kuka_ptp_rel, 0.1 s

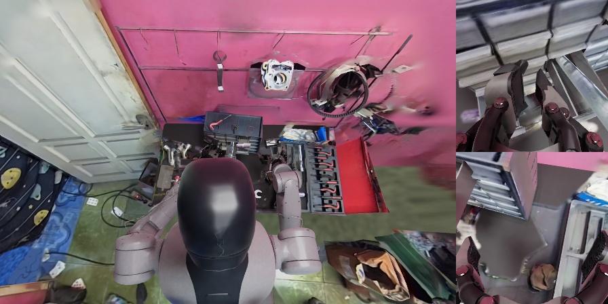R joints -88 -79 93 -126 -76 -3 64, 462 -248 189, 81 11 -57, 14 -99 0, 121. L joints 65 -76 -47 -92 69 15 -23, 530 -3 143, 84 -43 -34, -45 -89 0, 8. Camera -20 -27 1283, 41 -2 -91, -3 -100 0

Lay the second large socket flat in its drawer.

L: PTP_REL {A1 -0.75, A2 0.10, A3 -0.56, A4 -1.17, A5 -0.45, A6 1.12, A7 -5.19}
L: GRIP(14.4)
